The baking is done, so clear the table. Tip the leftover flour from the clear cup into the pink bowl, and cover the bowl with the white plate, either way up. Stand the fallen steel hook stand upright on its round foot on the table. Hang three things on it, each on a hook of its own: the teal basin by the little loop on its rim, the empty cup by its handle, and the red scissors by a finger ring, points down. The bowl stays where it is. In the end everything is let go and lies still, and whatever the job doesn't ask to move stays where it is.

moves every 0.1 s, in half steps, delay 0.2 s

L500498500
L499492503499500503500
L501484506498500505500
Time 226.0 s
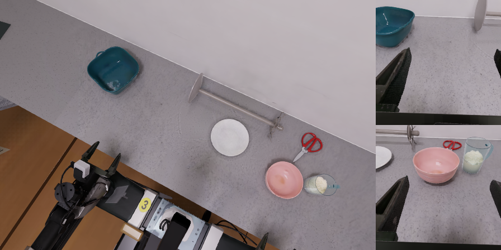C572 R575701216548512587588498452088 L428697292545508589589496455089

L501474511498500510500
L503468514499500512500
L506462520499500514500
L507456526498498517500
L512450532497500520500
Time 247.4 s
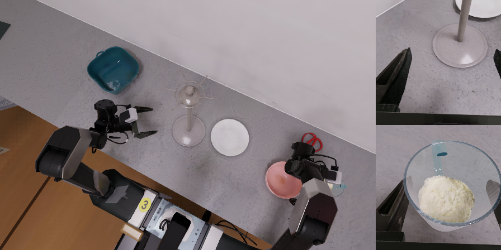C572 R635716262587540470468497405080 L465709323591533523524501403088

R502494499
R502494499
R502494499
R500496500
hold
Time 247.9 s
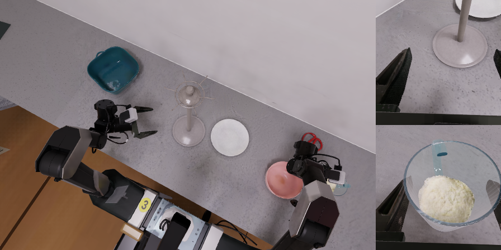C572 R635713262587539470468499405080 L465709323591533523524501403088

hold
R503492505511490508490
R505486509520478517490
R507472505527476517490
R508464503529478516490
R505468504529478516490
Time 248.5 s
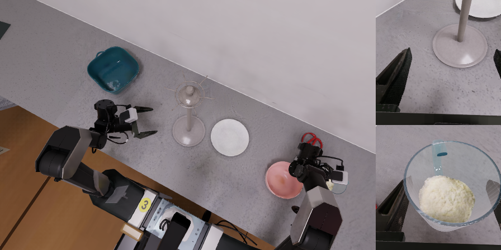C572 R635714264586548482478502402080 L465709323591533523524501403088

R500470504529476516490
R495470503529478516490
R492470502530478518490
R487470505531478515490
R482468505533480515490
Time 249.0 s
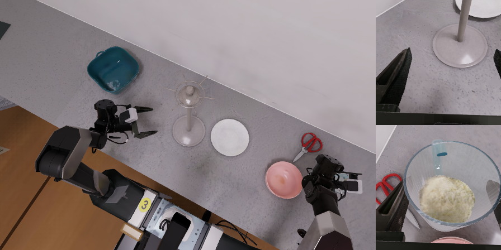C572 R634709266577563511497521402080 L465709323591533523524501403088

R469472505533480515490
R463474506533478515490
R450478508532476513490
R443482507532478513490
R432488509532476513490
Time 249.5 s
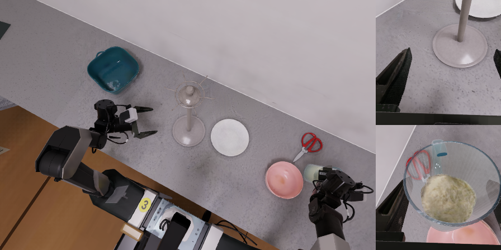C572 R627705268562567541510545411080 L465709323591533523524501403088

R426494510530474514490
R421500510527472517490
R421504512525472518490
R446502508517482511490
R447508510515482512490
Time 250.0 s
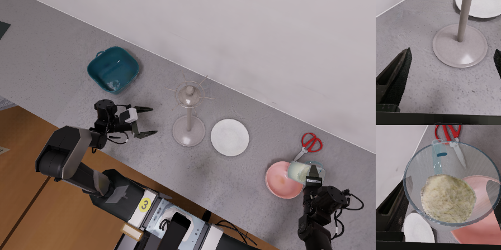C572 R611705270541562567519566427080 L465709323591533523524501403088

R433512515519476515490
R445510511514480513490
R444516509513480516490
R439514514517478518490
R447518512512482514490
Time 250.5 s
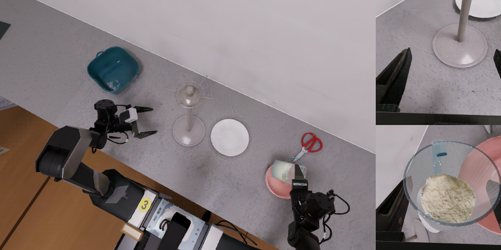C572 R598708272523556579522576439080 L465709323591533523524501403088

R456522507507484514490
R458518511509484513490
R462518509508486511490
R468516508506488511490
R472514506506488511490
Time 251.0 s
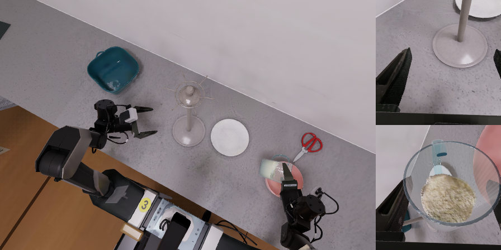C572 R588711274507550586520584450080 L465709323591533523524501403088

R480508506504492507490
R484510504503494510490
R484508504503496514490
R482510505504496516490
R482512505504496516490
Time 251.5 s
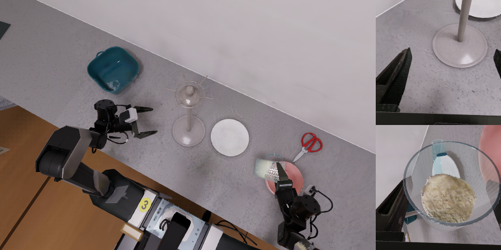C572 R583714275499547588516587454080 L465709323591533523524501403088

R484510504503496514490
R490508503502496508490
R492502502
R494500501
R494500501
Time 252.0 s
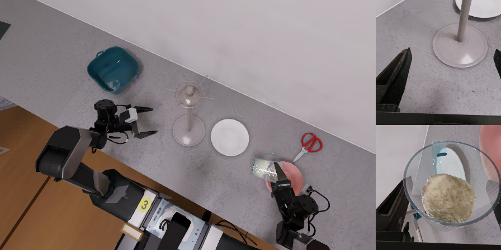C572 R581716276494545589509589455080 L465709323591533523524501403088

R495498503
R496498500
hold
hold
R507502501499506516490
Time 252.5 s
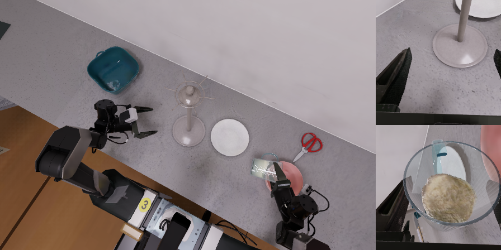C572 R581716276493545589509589456080 L465709323591533523524501403088

R514504501498514530490
R523508501495518534490
R523508501497518533490
R523508501497518533490
R522510500495518534490
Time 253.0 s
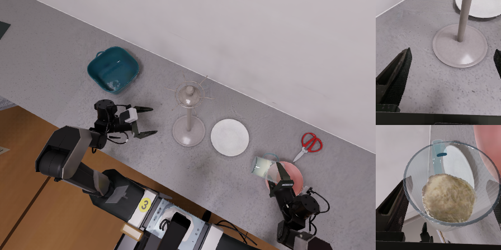C572 R582717276491544589486588455080 L465709323591533523524501403088

R522510500495518534490
R522510500495518534490
R521506500496518531490
R521500500497516529490
R518496500497516529490
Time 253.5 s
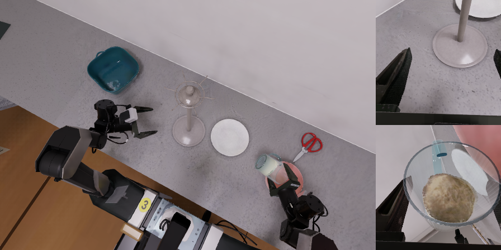C572 R586719276491545589453577457080 L465709323591533523524501403088

R517496498497516529490
R515494499498514526490
R515492499500514525490
R516490501500512522490
R514488501500510521490
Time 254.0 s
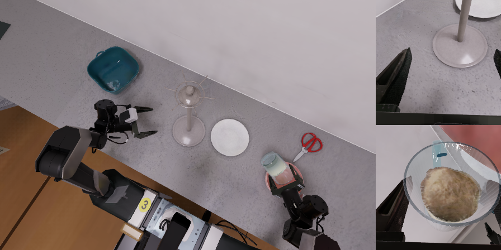C572 R589718276491545589429560463080 L465709323591533523524501403088

R514488501499512519490
R513488500500512518490
R513486500503510519490
R515484499505510518490
R514476497513506511490
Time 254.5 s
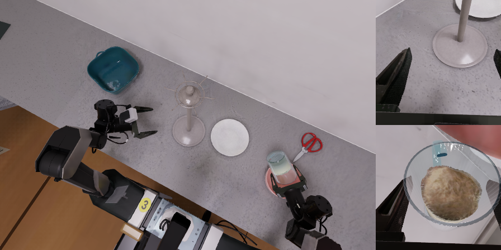C572 R591717276491544589415544470080 L465709323591533523524501403088

R511470494519504506490
R509472491522504504490
R508478489522502504490
R507492492511502503490
R506506494
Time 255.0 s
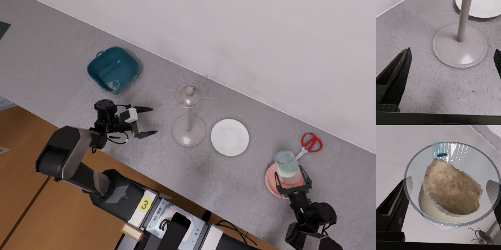C572 R593709275491529595411540479080 L465709323591533523524501403088

R505506497
R505504497
R505504497
R504504498
R504504498
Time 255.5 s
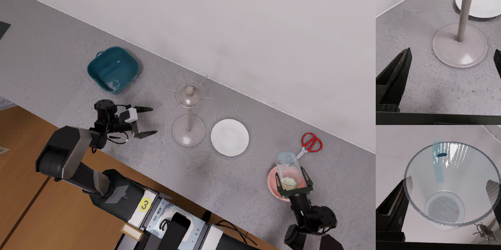C572 R593709275491526596410540481080 L465709323591533523524501403088

R501502497
hold
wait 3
R498492505484498495490
R497482511469498492490
R491446521488498477490
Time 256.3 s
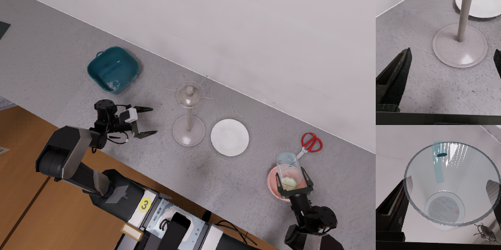C572 R593710274491530595410538480080 L465709323591533523524501403088

R483424527511494465490
R475440525517492464490
R475450525518494466490
R476452526520494465490
R473454526520492465490
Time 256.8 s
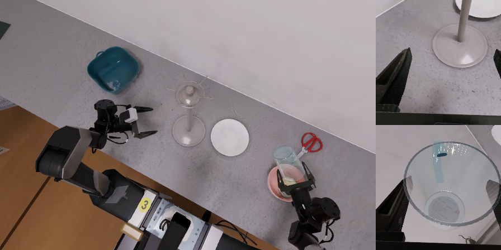C572 R592702278498536593420556477080 L465709323591533523524501403088

R471456527520492465490
R469456528520492465490
R467458531518492466490
R468460533518494466490
R465460537518494466490
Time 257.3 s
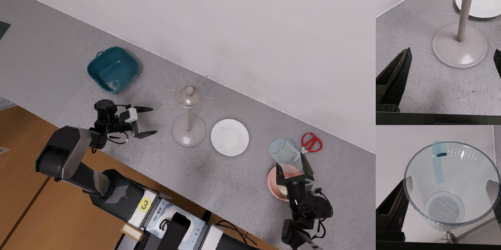C572 R587691284503520598443581485080 L465709323591533523524501403088

R463460537518492466490
R460462539518492466490
R461462541518494466490
R456464546518494466490
R454464547518494466490
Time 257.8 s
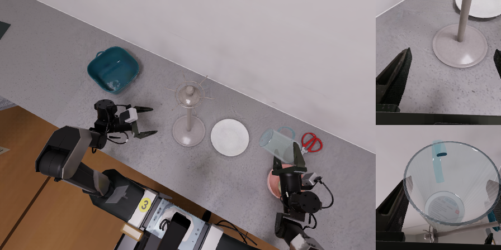C572 R580681292503505600472596496080 L465709323591533523524501403088

R453466548516492467490
R453466548516492467490
R451466548518494466490
R449466549521496466490
R447470550519494467490
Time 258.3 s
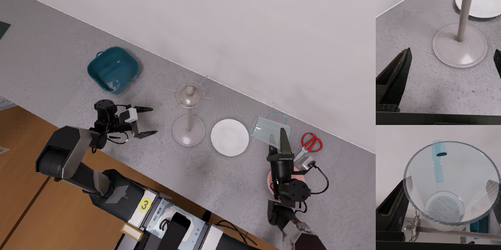C572 R570673303498491600504599509080 L465709323591533523524501403088

R446474551519494467490
R447474550519496467490
R446476551519496467490
R446478551519496467490
R445478550522496468490
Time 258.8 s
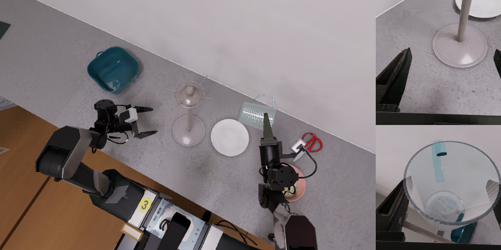C572 R559665314490477597534591525080 L465709323591533523524501403088

R447482546522496468490
R447484546522496468490
R448486543522496468490
R450486542522498468490
R453488539522498468490
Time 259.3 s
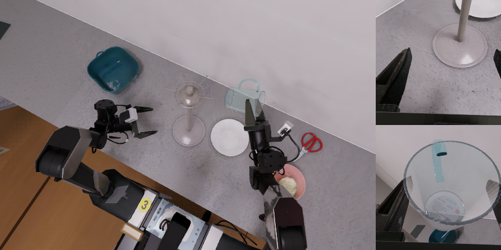C572 R548659325480465591558571540080 L465709323591533523524501403088

R453490536520498469490
R457492534520498469490
R460492530522498468490
R465494528522498468490
R466496525520500469490
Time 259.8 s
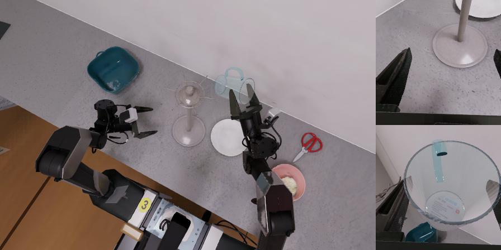C572 R538655333468456584575542551080 L465709323591533523524501403088

R479500516511500483490
R480498513513498482490
R479494511518498475490
R485494510513498482490
R489498508511500483490
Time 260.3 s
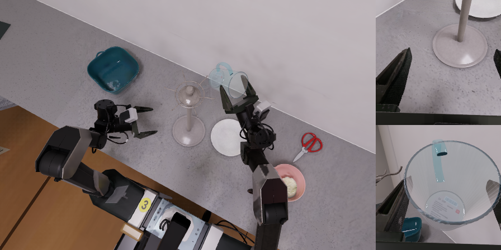C572 R532654337457453577582516556080 L465709323591533523524501403088

R486496507515500476490
R490494507514498479490
R493494508515498476490
R492496506519498472490
R494494506522498468490
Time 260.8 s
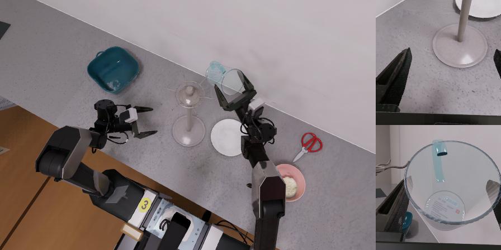C572 R529652339447453571582494557080 L465708323591533523524501403088

R496496505522498468490
R499498503513500482490
R502498504504500495490
hold
hold
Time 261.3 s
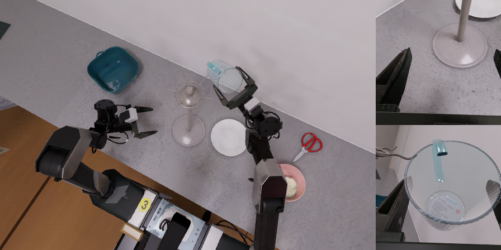C572 R527651339436456563576468556080 L465708323591533523524501403088

hold
hold
R491506487500498500490
R483512477499496498490
R475510470
R472500468
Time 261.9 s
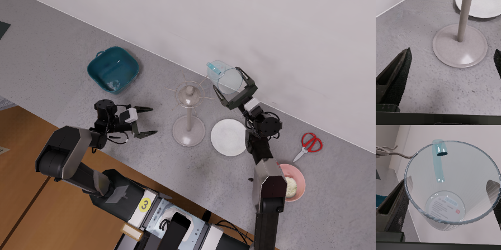C572 R527652339435457563576468556080 L465708323591533523524501403088

R472496468
R476498472
R483500480
R485502488495500507490
R487504493489500513490
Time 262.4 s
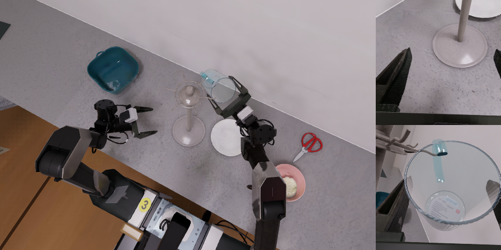C572 R522655333434458562575468558080 L465708323591533523524501403088

R487500493491498509490
R488500495491498509490
R492502497487500514490
R489504497484500517490
R486506496484500517490
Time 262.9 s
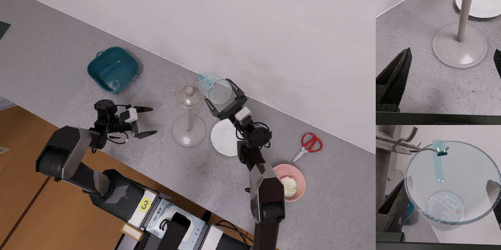C572 R521657333437458566577479560080 L465708323591533523524501403088

R488500495491500509490
R493498495
R498496496
R496496497
R496496497
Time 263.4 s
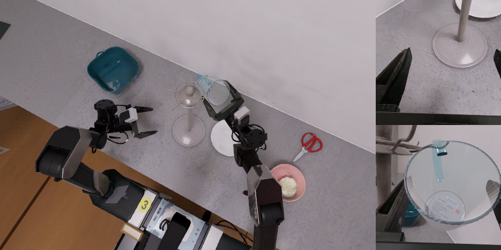C572 R519658332441459570579491561080 L465708323591533523524501403088

R496496497
R499496498
hold
hold
hold
R500500500500500500514
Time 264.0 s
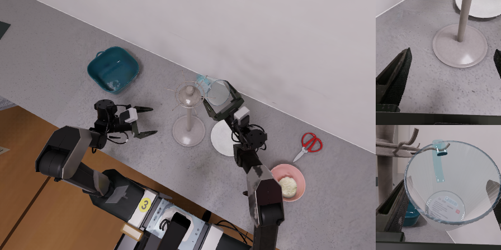C572 R519658332441459570579491561080 L465708323591533523524501403088

R500500500500500500508
R500500500500500500507
hold
R498504501
R498504501
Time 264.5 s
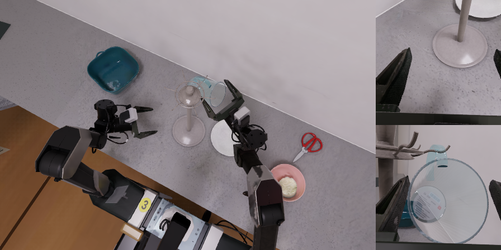C572 R519657332441459570579491561087 L465708323591533523524501403088

R498504501
hold
hold
hold
hold
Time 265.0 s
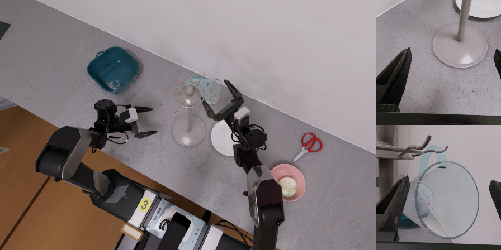C572 R519657332441459570579491561087 L465708323591533523524501403088

hold
R517514482493500495500
R534526462487500489500
R548526450484504486500
R555512446485506485500
R555514446480510492500
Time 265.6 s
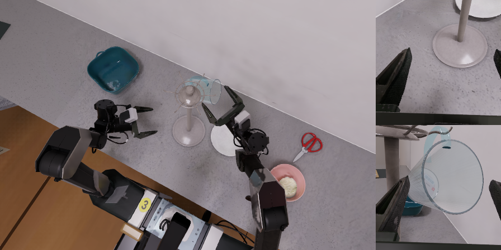C572 R521663328439467572578492562087 L465708323591533523524501403088

R560518450477516499500
R549516460482516500500
R552518466482516500496
R560524468479518502500
R560522473480518504500
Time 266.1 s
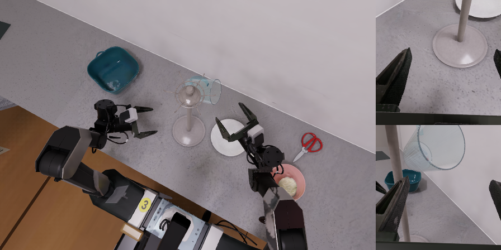C572 R533670318445482582583498555086 L465708323591533523524501403088

R563520474481518503492
R566524474479520502492
R565526477479518502495
R565522477479518502492
R570526479479520502492
